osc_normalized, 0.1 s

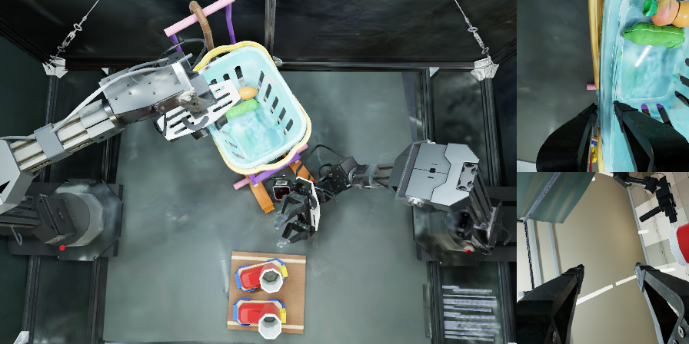R -26 -29 168, -59 68 44, -71 -18 -68, 49. L 189 114 220, 0 -5 -100, 52 -85 4, 14. Camera 3 7 866, 15 2 -99, 1 -100 -1

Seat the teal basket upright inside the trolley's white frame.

[0.000, 0.000, 0.000, 0.000, 0.000, 0.000, -0.68, 0.000, 0.000, 0.000, 0.000, 0.000, 0.000, 1.00]
